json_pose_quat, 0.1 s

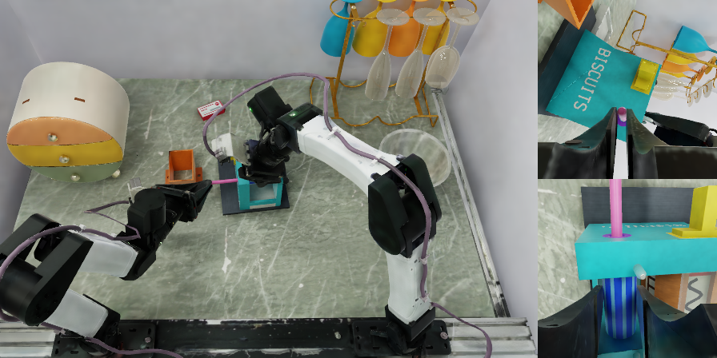R 339 -9 114, 4 49 -87, 98 13 12, 28. L 319 114 110, 89 -34 -31, 34 4 94, 7. Camera -180 3 960, 52 -4 -85, -2 -100 3
{"right": {"position": [0.339, -0.009, 0.114], "rotation": [0.150, -0.626, -0.737, -0.207], "gripper": 0.028}, "left": {"position": [0.319, 0.114, 0.110], "rotation": [0.511, 0.628, 0.510, 0.291], "gripper": 0.007}}

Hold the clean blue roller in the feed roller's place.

{"right": {"position": [0.338, -0.010, 0.115], "rotation": [0.151, -0.628, -0.735, -0.206], "gripper": 0.000}, "left": {"rotation": [0.510, 0.628, 0.510, 0.291], "gripper": 0.000}}
